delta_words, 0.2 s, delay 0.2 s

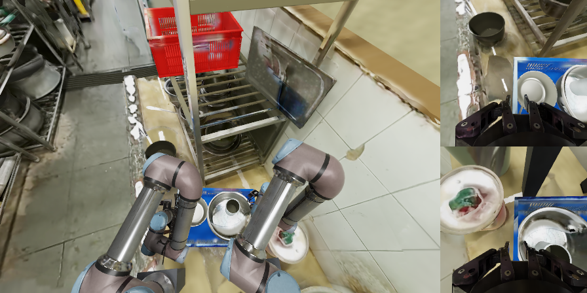R 308 1167 221, 4 98 -20, -100 3 -1, 37. L -256 1160 217, 0 95 33, 100 0 1, 36. Camera 1432, 4 85 53, 100 -4 0

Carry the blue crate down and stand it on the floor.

done
